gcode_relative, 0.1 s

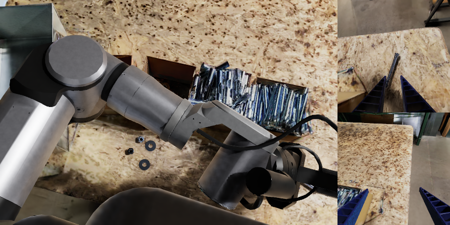R 437 -313 199, 78 23 -59, 26 -96 -2, 103. L 261 -243 50, 12 -64 -76, -99 -4 -12, 30. Camera 148 6 737, 24 7 -97, 29 -96 0

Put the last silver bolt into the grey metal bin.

T2 G91 G1 X1.1 Y-5.9 Z-8.2 A0.0 B0.0 C-0.5 S30.3
